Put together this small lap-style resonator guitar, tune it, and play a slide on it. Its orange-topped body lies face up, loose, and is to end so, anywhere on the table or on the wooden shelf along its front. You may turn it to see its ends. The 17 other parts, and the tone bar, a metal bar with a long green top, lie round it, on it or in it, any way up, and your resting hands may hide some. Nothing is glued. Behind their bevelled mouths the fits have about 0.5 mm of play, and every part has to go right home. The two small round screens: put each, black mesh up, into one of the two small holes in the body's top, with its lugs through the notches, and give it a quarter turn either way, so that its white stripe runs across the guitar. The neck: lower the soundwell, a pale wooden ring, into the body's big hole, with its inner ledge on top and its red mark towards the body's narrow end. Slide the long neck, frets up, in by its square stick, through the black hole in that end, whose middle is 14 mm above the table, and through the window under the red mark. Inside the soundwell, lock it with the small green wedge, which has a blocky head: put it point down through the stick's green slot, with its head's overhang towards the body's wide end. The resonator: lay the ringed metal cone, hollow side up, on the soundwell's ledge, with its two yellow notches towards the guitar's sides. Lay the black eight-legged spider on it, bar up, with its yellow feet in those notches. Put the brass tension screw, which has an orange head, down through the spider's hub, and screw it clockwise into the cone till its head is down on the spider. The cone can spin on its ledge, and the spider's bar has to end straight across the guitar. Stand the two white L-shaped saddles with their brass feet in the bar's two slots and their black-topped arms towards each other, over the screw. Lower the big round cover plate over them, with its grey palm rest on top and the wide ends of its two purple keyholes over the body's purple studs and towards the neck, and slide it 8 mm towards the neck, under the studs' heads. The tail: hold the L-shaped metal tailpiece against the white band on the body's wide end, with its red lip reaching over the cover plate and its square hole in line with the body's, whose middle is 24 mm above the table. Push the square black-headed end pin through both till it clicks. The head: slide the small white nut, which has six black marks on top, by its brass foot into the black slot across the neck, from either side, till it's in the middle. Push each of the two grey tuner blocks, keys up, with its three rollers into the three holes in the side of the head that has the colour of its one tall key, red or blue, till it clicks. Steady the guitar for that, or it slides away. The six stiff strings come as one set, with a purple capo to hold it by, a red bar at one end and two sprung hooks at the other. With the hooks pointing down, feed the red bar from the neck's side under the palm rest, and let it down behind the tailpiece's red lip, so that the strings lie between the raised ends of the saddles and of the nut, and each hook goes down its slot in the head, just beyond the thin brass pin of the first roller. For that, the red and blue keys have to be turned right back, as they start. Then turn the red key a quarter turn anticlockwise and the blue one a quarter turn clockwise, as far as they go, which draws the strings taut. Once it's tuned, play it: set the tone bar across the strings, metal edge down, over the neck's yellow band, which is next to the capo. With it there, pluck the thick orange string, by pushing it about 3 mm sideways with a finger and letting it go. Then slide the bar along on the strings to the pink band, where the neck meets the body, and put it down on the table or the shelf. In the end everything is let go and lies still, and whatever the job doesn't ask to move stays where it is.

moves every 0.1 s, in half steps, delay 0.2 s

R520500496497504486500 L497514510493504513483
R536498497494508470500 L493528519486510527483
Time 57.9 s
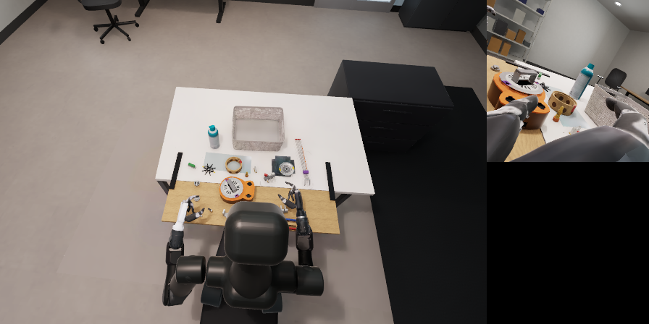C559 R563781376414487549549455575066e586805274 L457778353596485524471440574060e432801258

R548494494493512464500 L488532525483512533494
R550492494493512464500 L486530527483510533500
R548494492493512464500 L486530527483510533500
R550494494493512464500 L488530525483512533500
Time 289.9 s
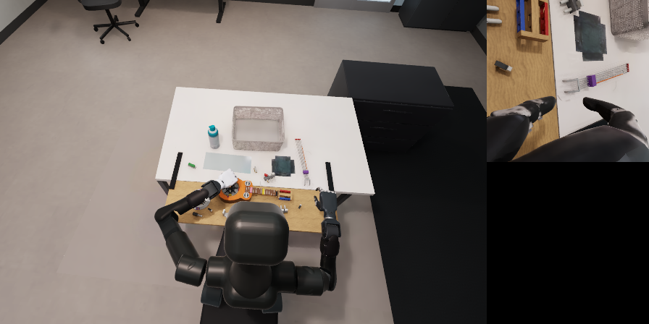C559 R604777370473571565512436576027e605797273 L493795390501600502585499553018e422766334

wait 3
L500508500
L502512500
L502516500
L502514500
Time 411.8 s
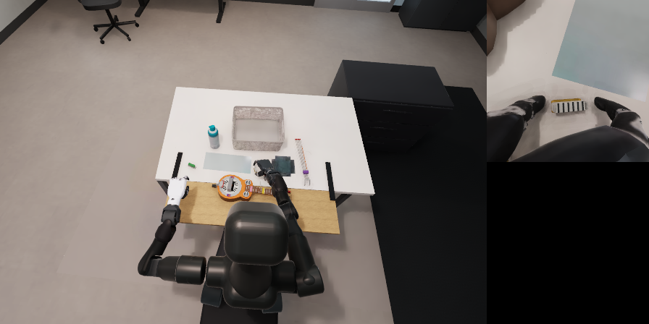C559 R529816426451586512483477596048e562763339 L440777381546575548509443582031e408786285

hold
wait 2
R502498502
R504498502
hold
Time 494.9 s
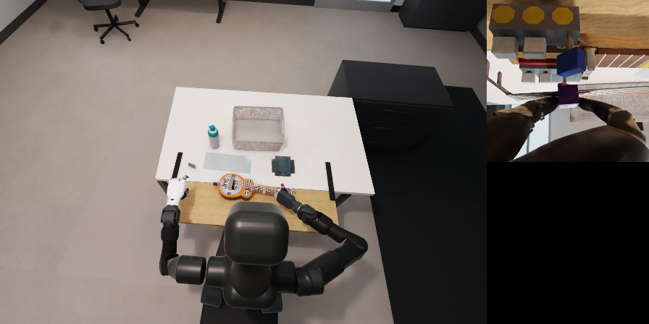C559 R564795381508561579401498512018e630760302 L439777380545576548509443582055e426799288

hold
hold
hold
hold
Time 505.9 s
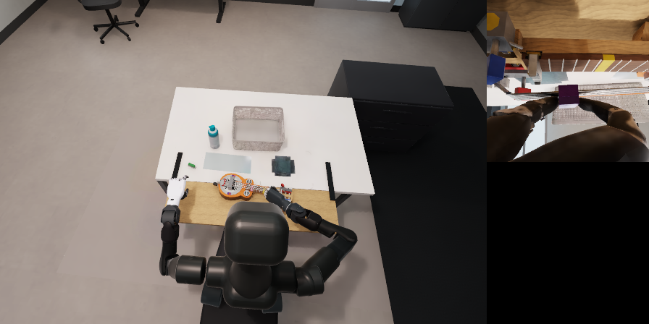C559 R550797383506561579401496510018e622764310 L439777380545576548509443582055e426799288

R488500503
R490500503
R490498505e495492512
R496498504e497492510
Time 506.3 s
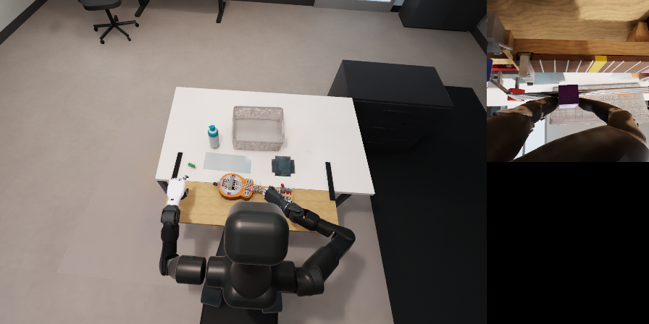C559 R548797383506561579401496510018e621765311 L439777380545576548509443582055e426799288

R498496504
hold
hold
hold
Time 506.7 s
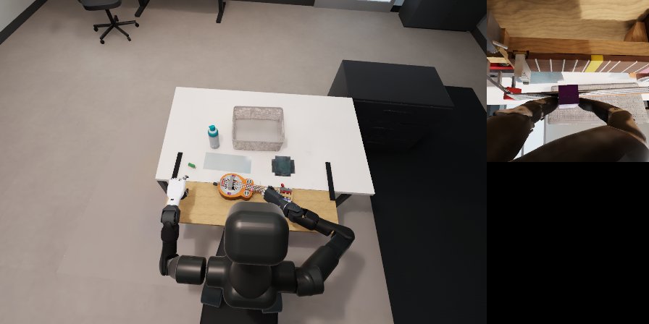C559 R547797384506561579401497510018e620764312 L439777380545576548509443582055e426799288

R500502502
hold
R500504500
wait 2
R500504500498502500490
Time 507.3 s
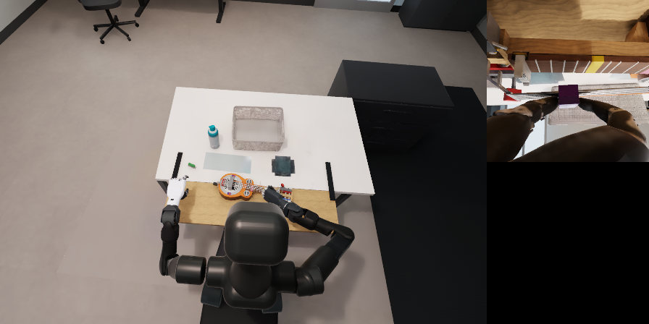C559 R547797384507561579401497510018e620764312 L439777380545576548509443582055e426799288

R500504502
hold
R500504500
R500504500500500498490
hold
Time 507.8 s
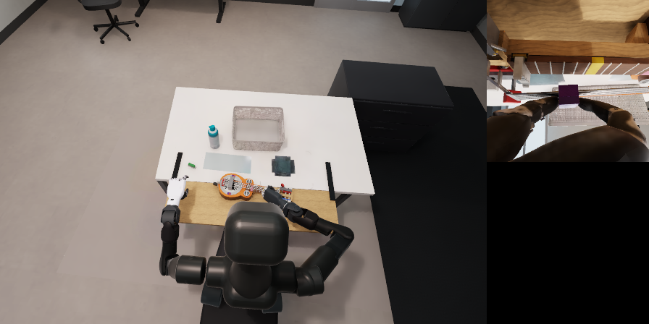C559 R547798384507562578401497511018e620765312 L439777380545576548509443582055e426799288

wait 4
R502502500
hold
R504502500
R506504500
R506504500
R506504500
R506504500
R506504500500500502490
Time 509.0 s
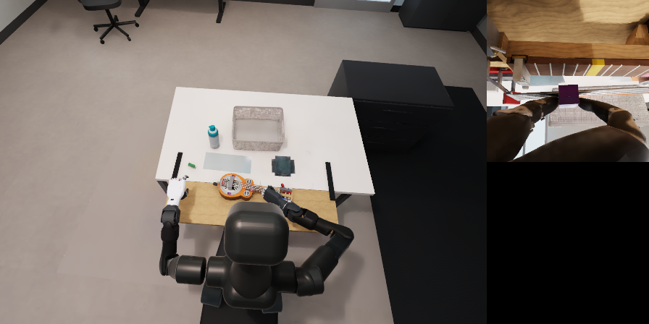C559 R547798384507562578401497511018e620765312 L439777380545576548509443582055e426799288

R504506500
R504506500
R504504500
R504502500
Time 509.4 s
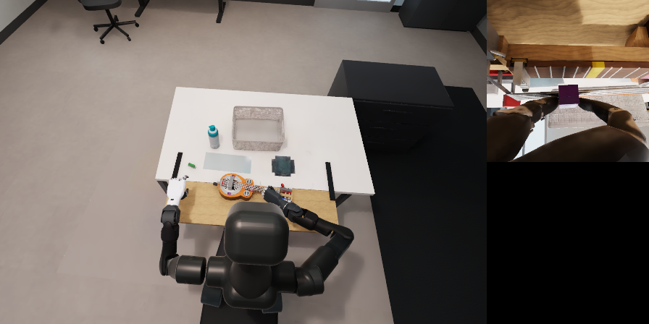C559 R547799384506562578401496511018e620765312 L439777380545576548509443582055e426799288

R504502500
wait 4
R504500500500502502490
R504500500
R504500500
R504498502
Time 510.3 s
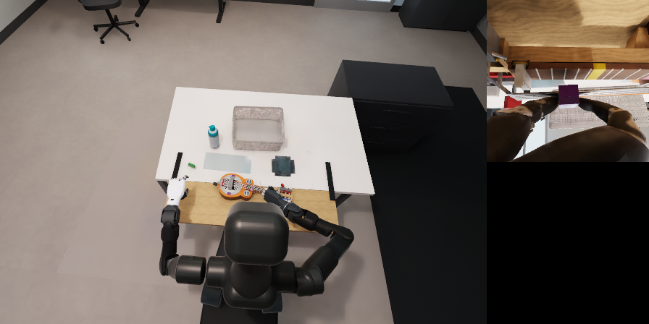C559 R548800384506562578401496511018e620765311 L439777380545576548509443582055e426799288

R504500500
hold
R502502500502500502490
R502504500
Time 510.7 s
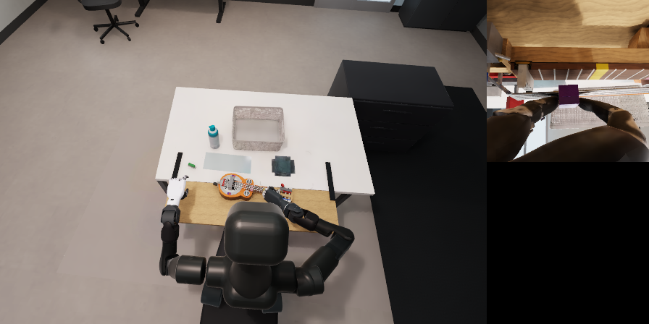C559 R548800384506562578401496511018e620766311 L439777380545576548509443582055e426799288

R500502500
hold
hold
hold
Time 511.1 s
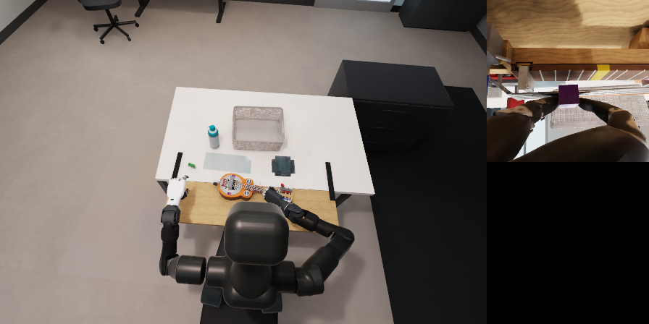C559 R549800384506561579401495511018e620766311 L439777380545576548509443582055e426799288

R500502500
R498504500500500504490
R498504500
R500504500
hold
R500502502
R500502502
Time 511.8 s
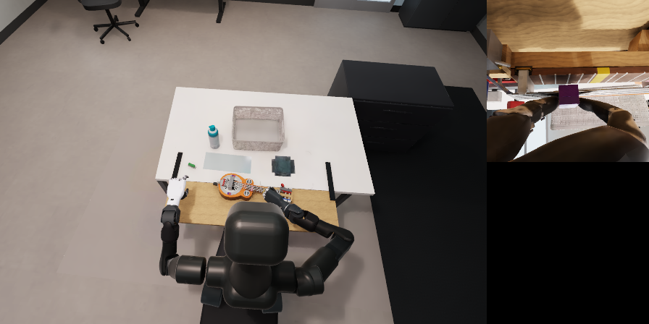C559 R549801384505561579401494511018e620767310 L439777380545576548509443582055e426799288

R500502500
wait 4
R500502500500500502525
R500502500500500502525
R500500500500500500515
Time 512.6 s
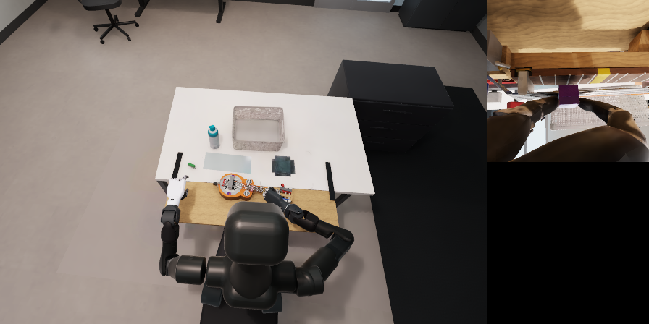C559 R549801384505561579401493511020e620767310 L439777380545576548509443582055e426799288

R498500500500500500505
hold
hold
hold
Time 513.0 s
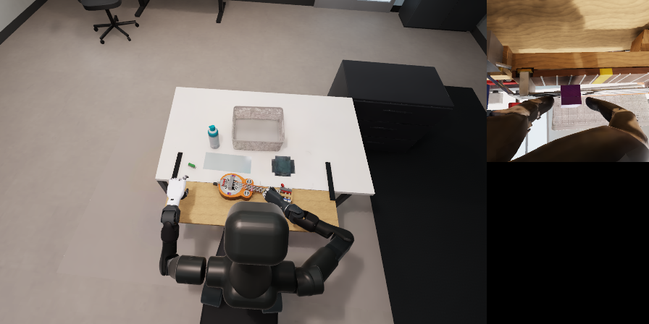C559 R549801384505561579401493512032e620767310 L439777380545576548509443582055e426799288

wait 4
R502478496
R504456494500504500500
R508460497496516506500
R512472505495528510500
R512490505491532511500
R506494506491532511500
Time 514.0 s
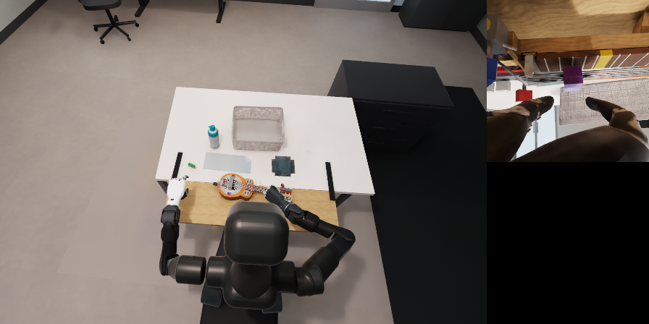C559 R552796385514563577403492524032e620767310 L439777380545576548509443582055e426799288

R505494508489532511500
R503492508487530513500
R505490508487530513500
R507492509485530513500
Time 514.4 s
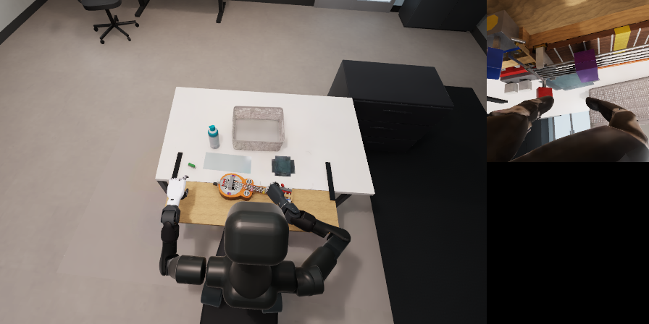C559 R556796386528570566413490548032e616769312 L439777380545576548509443582055e426799288

R505492512485528511500
R507490513483528511500
R507490513481528512500
R509488515481526510500
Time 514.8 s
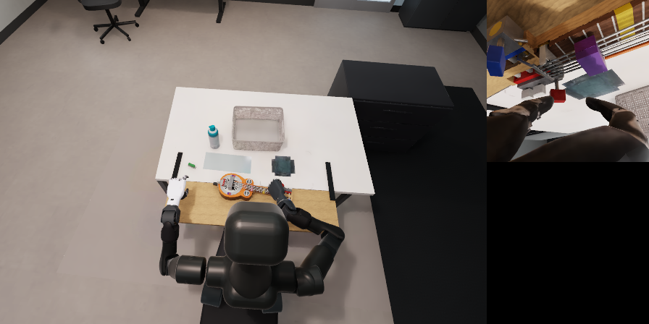C559 R559795387535580549426492567032e611771316 L439777380545576548509443582055e426799288

R509488515479524510500
R509486517477526510500
R511484517477524508500
R509484517477522508500
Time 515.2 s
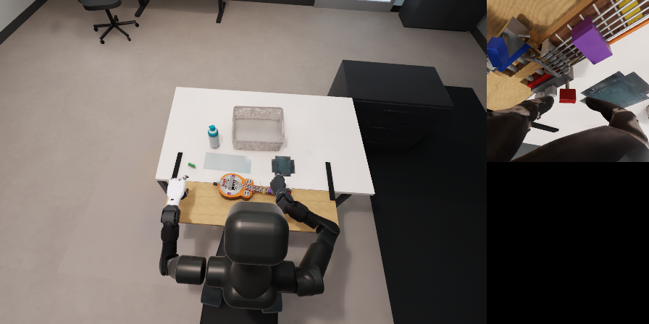C559 R562795389538588527441501581032e606769322 L439777380545576548509443582055e426799288

R505488514486512505500
R499496510496504502500
R500506504496502502500e505484508
R502512502494502502500e507482507
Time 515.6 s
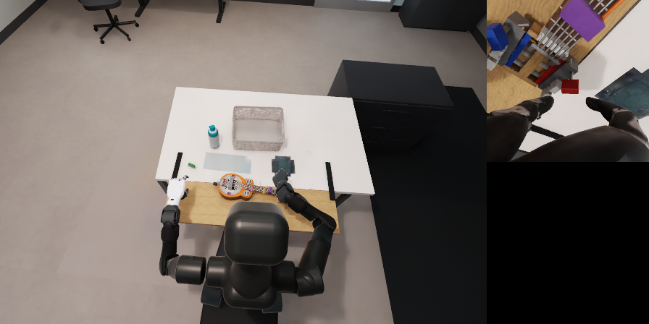C559 R564793392537592513450508586032e603765326 L439777380545576548509443582055e426799288

R508510505496504500500
R510510505496504500500
R506508502
hold
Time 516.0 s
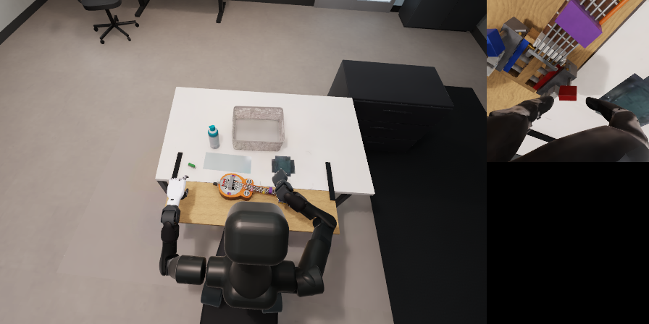C559 R564796392536593509451511587032e603764327 L439777380545576548509443582055e426799288

hold
hold
hold
hold
hold
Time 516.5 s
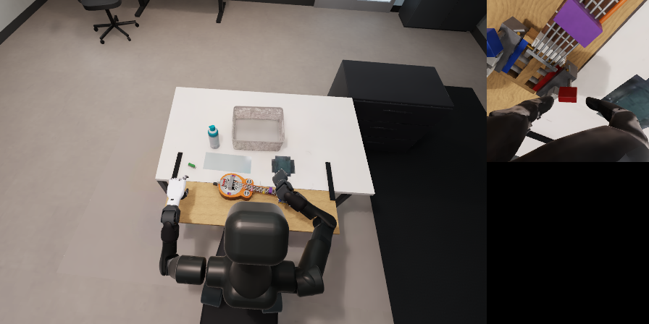C559 R564797392536593509451511587032e603764327 L439777380545576548509443582055e426799288

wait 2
R504506502498502500500
R508510501
R508508501
R504510500
R502514500
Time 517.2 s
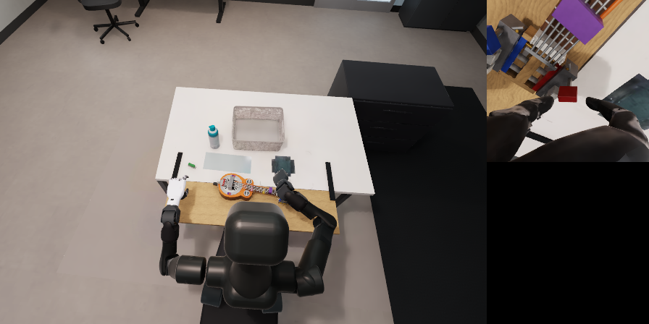C559 R565797393536593508452511587032e603764327 L439777380545576548509443582055e426799288

R500512498e504494502
R500510498e504492502
R504506500
R502502504
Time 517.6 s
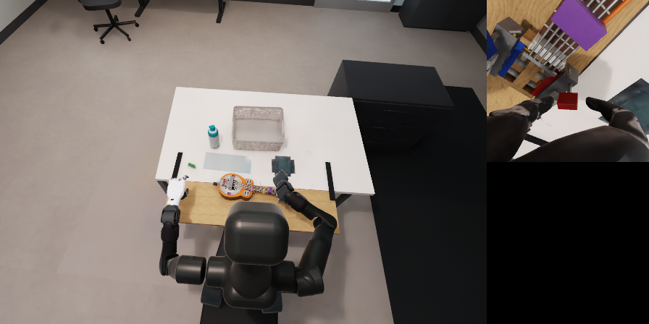C559 R565801392536593507451513586032e604764327 L439777380545576548509443582055e426799288

hold
hold
hold
hold
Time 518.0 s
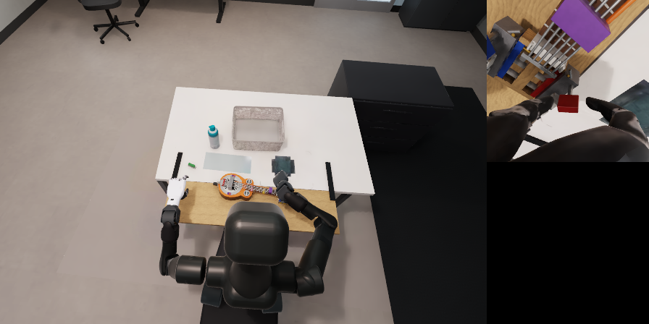C559 R566801392536593507452512587032e604764327 L439777380545576548509443582056e426799288

hold
R500500500500500500473
R500500500500500500473
R500500500500500500491
R500500500500500500494
R500500500500500500494
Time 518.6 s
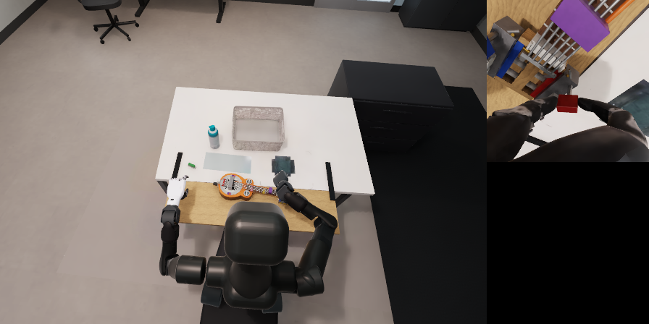C559 R566801392536593507452512587019e605764327 L439777380545576548509443582056e426799288

R500500500500500500494
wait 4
R500500500500484500490
R498498498500468500490
R504498500500464500490
R508498499502464500490
R508498499502464500490
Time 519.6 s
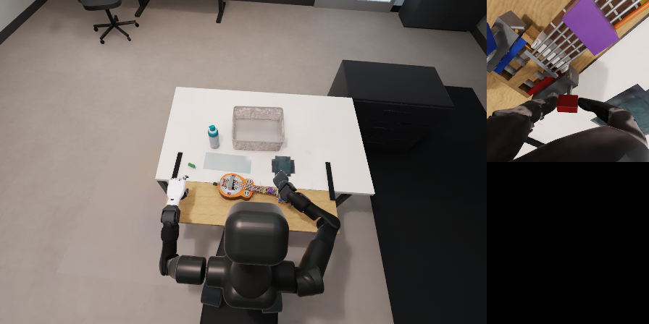C559 R566801393534593513438511577019e608762325 L439777380545576548509443582056e426799288

R508496501500464500490
R508498501500464498490e534450497
R508496501500464498490e530442502
R510496501500464496490
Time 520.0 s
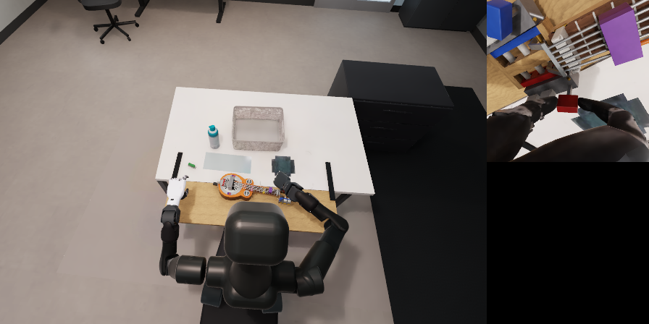C559 R566801393528593523419510558019e615757323 L439777380545576548509443582056e426799288

R510496501500464498490
R508496501500464498490
R508496501500466498490e509428515
R510496503502464496490
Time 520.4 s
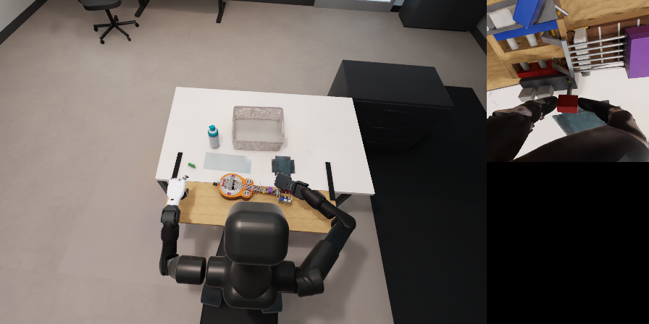C559 R566801392520593529407510535019e618747323 L439777380545576548509443582056e426799288

R510492505502464496490
R507490507501466488490
R506492506500468480490
R502494506502468478490
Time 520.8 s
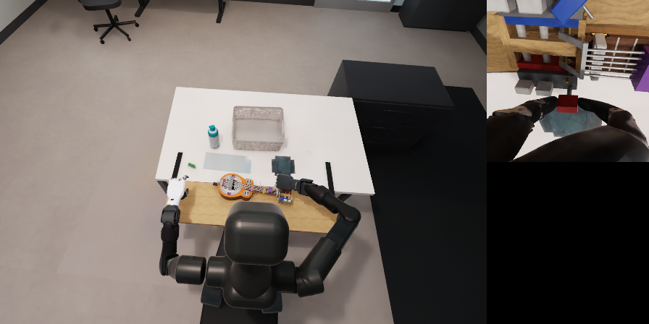C559 R566801392513593533401510510019e617735327 L439777380545576548509443582056e426799288

R504496506502468478490
R504498504501466486490
R506500504501462490490
R504500504501462492490
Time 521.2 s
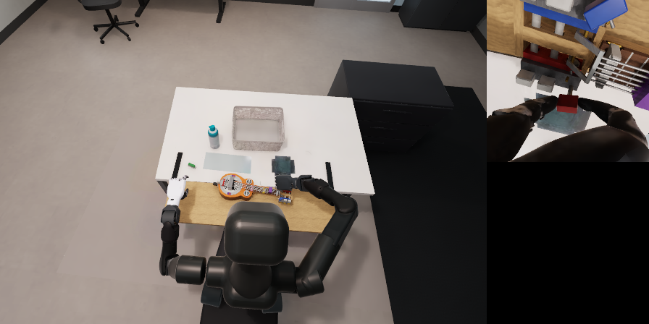C559 R566800392513592538403519487019e612726332 L439777380545576548509443582056e426799288

R502502506502464494490
R500502506502464496490e458488525
R500502506502464496490e454490526
R501500508502462494490
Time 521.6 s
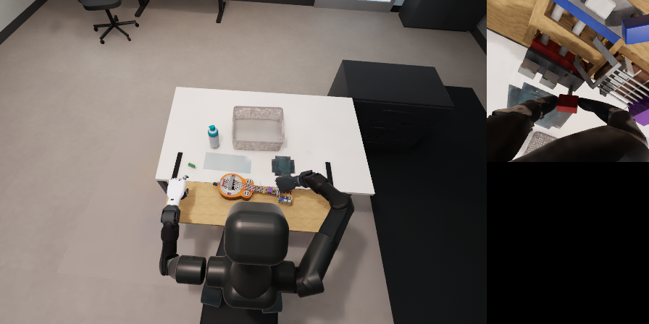C559 R566800391503592540410519462019e606725336 L439777380545576548509443582056e426799288

R501502508502464496490
R501502508504480496490
R500504506502494496490
hold
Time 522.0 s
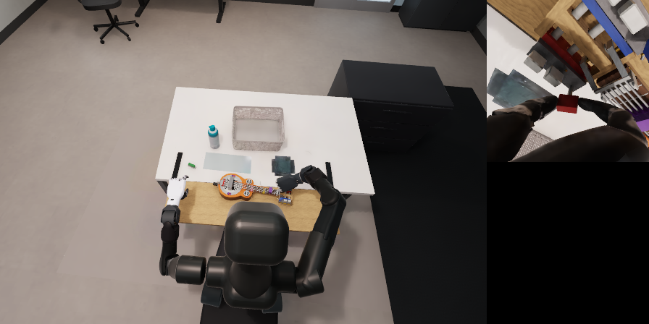C559 R566800392495591540420521444019e600725339 L439777380545576548509443582056e426799288

hold
hold
hold
hold
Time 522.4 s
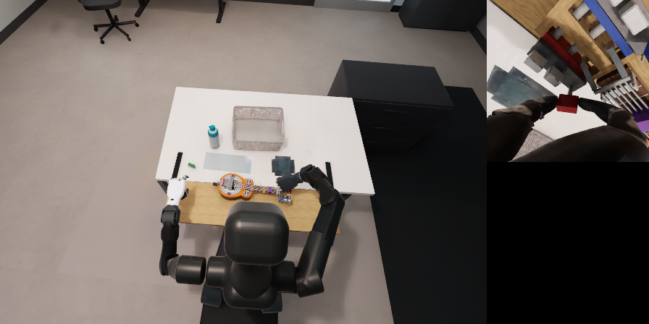C559 R566800393495591540420521443019e599725340 L439777380545576548509443582056e426799288

hold
hold
hold
R502502500500500500528
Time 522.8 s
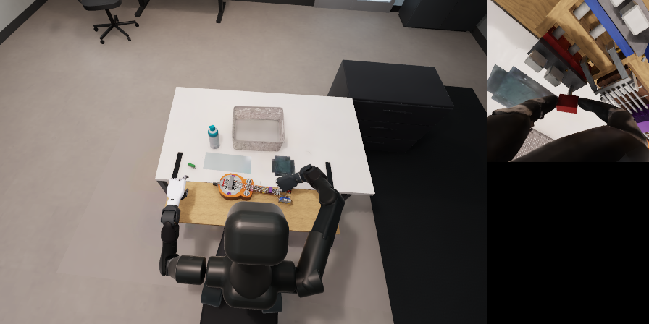C559 R566800393496591540421521443019e599725340 L439777380545576548509443582056e426799288

R502500500500500500528
R500500500500500502516
R496496500
R498496500
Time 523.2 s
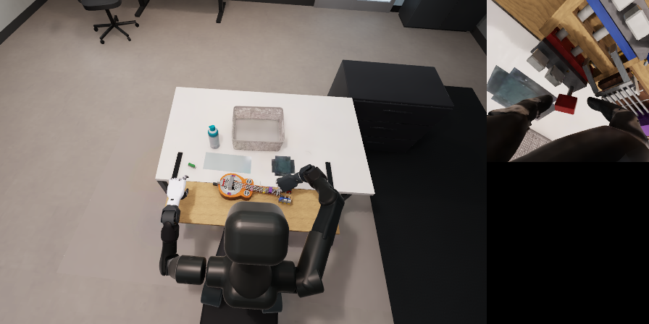C559 R567801392497591540422523442036e599725340 L439777380545576548509443582056e426799288

hold
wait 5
R500482496 L498514524496500504470
R501464492500502500500 L496528548495500510470
R499454482496502498500 L495534563495502514489
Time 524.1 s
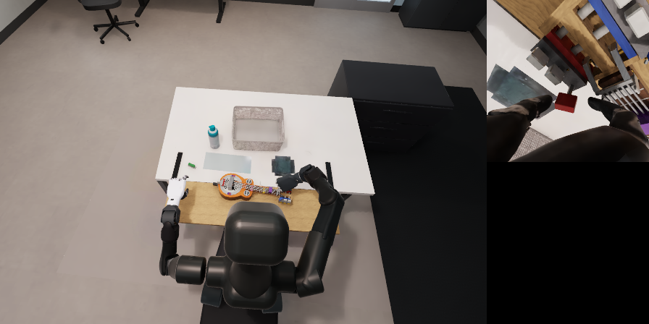C559 R566800392495591540422522442036e600724339 L438779382544577547509444583041e426799290

R498454474494502498500 L495534567493502517500
R494456470492500499500 L493534567493500517500
R499470482e490454497 L497516542497502510500
R498482474494502498500e488456499 L497518542497504512500
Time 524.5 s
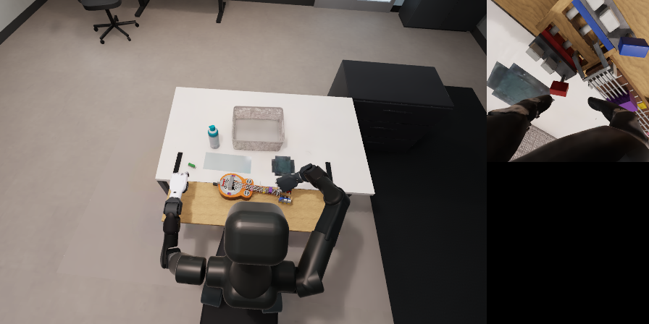C559 R564792387495593536421519441036e601717338 L437786394535583544514449585028e426797297

R499490458490500495500 L492526555496504520500
R488488447486498497500 L493536565492504523500
R497490468490500499500 L498518544495502514500
R502504470492502499500e492482499 L496516544495504516500
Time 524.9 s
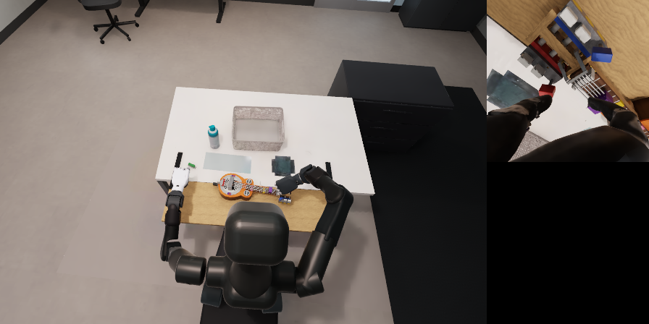C559 R562790380496595530421515440036e601710337 L435793403525588540522455587028e426794304

R501518462488504497500e492486501 L492524557494506525500
R503520458488500495500 L492528557492504525500
R498524476492500499500 L495526561494506525500
R499532488 L493528565494508529500e495454561
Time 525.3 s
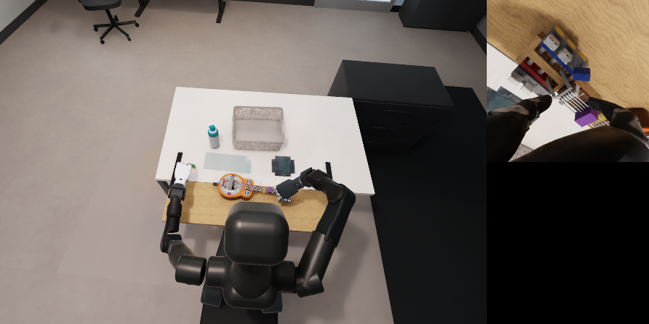C559 R563792373497597523420512441036e601708336 L434798413513593535529463588028e425789313

R500530494 L494522553494506523500e494458551
R500518494 L494516547494504523500
R500508498 L494516545494504523500
L497514542495504518500
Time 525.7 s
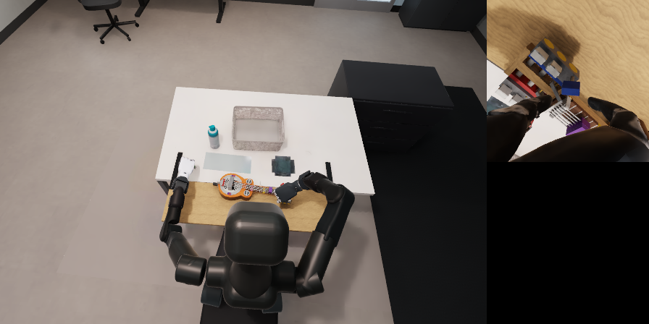C559 R562796371498598521420511441036e601710337 L432804423498595530539473588028e426783322

L501510536497504514500
L504506522499502508500
L503508514498502504500e499482516
L501512510498502504500e497484512
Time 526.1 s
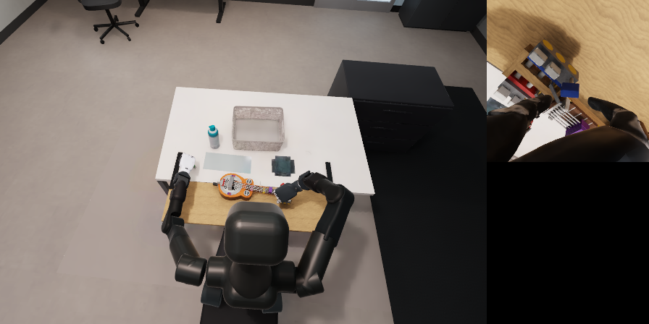C559 R562796371498598521420511441036e601710337 L431807429489595528543479588028e428778329

L495512508498502506500
L493508509500500504500
L495510508500500504500
L497510510
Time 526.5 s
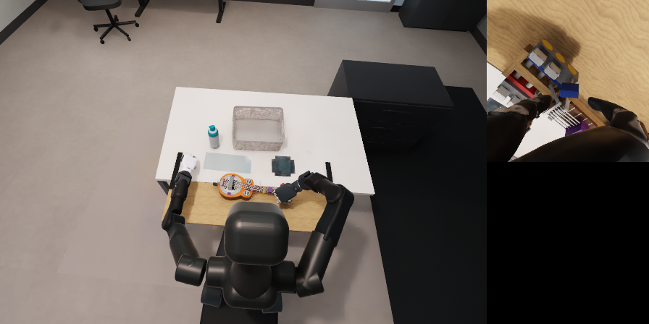C559 R562796371498598521420511441036e601710337 L431810430487595527545481587028e429776331

L499510508498500504500
L500504506
L502500504
hold
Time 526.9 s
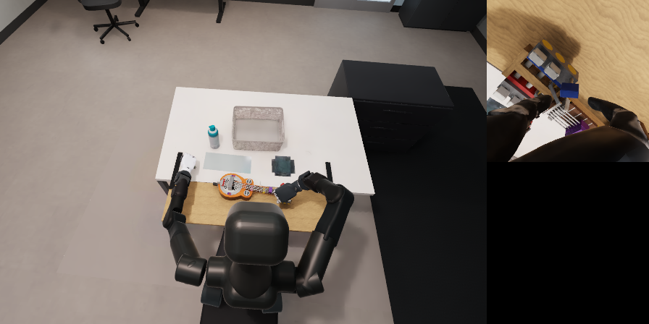C559 R562796371498598521420511441036e601710337 L430812432485595526545483588028e430775332

hold
hold
R500504500498498498500 L500506500
R500508500 L500514500
R500510498 L500518498
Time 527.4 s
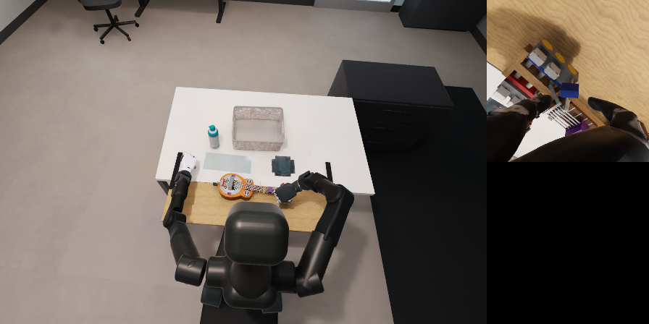C559 R562796372498598521420511441036e601710337 L430812432485595527545483588028e430775333

R502508498 L500512498
R502510498 L500508500502502500500
R500512500 L498510502
R500512500 L496512500
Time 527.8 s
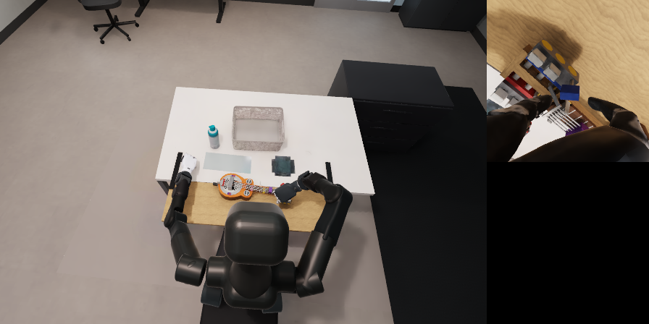C559 R562798372498598521420511441036e600712338 L430814432485595528546482587028e431775333

R500510500 L498512500
R500506500 L500506502
R500504500 L500504502
hold
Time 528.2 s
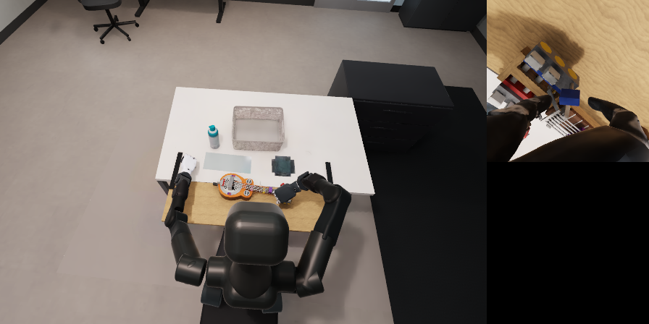C559 R563800372499598520420511441036e600713338 L430816432485595528546482587028e432775333

hold
hold
hold
R498500498500500500469 L500500500500500500473
